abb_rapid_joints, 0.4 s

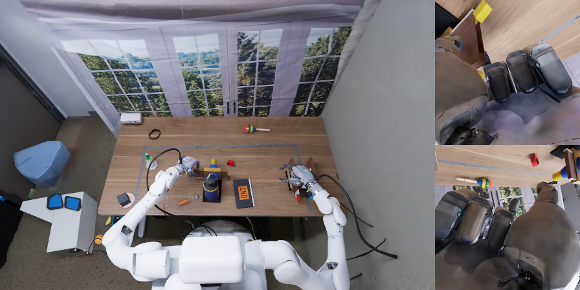R joints -89 -43 31 -98 -5 37 22, 433 -376 215, 27 65 -71, -96 20 -18, 38, tips -47 -144 227, -43 -192 227, -17 -149 123, 4 -150 118, 19 -160 112. L joints 38 52 37 -116 36 12 -32, 533 87 115, -1 -11 -99, 99 -11 0, 29, tips -69 140 223, -68 178 224, -35 144 125, -13 145 122, 3 153 113. Camera -113 -18 1442, 53 -2 -85, -7 -100 -2
T_ROB_R: MoveAbsJ [-89.5,-43.3,30.8,-98.1,-4.8,36.8,22.2], vmax, fine, tool0;
T_ROB_R: g_MoveTo 38.1;
T_ROB_R: Set_thumb [-47.4,-144.4,227.2];
T_ROB_R: Set_index [-43.3,-191.6,227.2];
T_ROB_R: Set_middle [-16.8,-148.9,123.1];
T_ROB_R: Set_ring [3.8,-149.8,117.8];
T_ROB_R: Set_little [18.9,-160.1,111.8];
T_ROB_L: MoveAbsJ [38.0,52.1,36.8,-116.1,35.9,11.5,-32.4], vmax, fine, tool0;
T_ROB_L: g_MoveTo 28.9;
T_ROB_L: Set_thumb [-68.8,140.1,223.5];
T_ROB_L: Set_index [-67.8,177.9,223.6];
T_ROB_L: Set_middle [-34.6,144.4,124.6];
T_ROB_L: Set_ring [-12.7,145.0,122.0];
T_ROB_L: Set_little [3.3,152.7,113.4];

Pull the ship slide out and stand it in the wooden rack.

T_ROB_R: g_MoveTo 40.0;
T_ROB_R: Set_thumb [-47.4,-144.7,227.2];
T_ROB_R: Set_index [-43.1,-191.0,227.1];
T_ROB_R: Set_little [18.8,-160.1,111.7];
T_ROB_L: MoveAbsJ [35.1,50.1,40.1,-118.9,39.6,15.3,-36.7], vmax, fine, tool0;
T_ROB_L: g_MoveTo 0.0;
T_ROB_L: Set_thumb [-63.4,150.1,219.6];
T_ROB_L: Set_index [-63.9,169.0,220.9];
